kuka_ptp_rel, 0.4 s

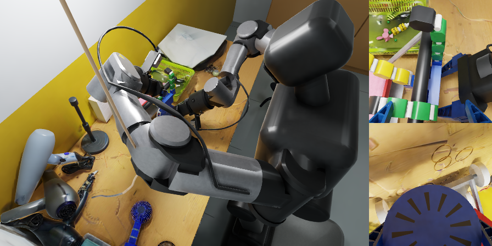R joints -79 -52 90 -121 163 -70 37, 468 -57 90, 73 17 -66, 12 92 38, 84. L joints -109 51 -90 -62 -29 -65 -25, 476 -13 277, 0 -69 -72, -100 0 0, 68. Camera 118 469 866, 27 -53 -81, -89 -45 0

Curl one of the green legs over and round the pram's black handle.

R: PTP_REL {A1 0.00, A2 0.02, A3 0.03, A4 0.00, A5 -0.02, A6 0.06, A7 -0.06}
R: GRIP(43.2)
L: PTP_REL {A1 1.96, A2 -3.72, A3 0.58, A4 6.81, A5 0.38, A6 -2.81, A7 3.99}
L: GRIP(69.0)
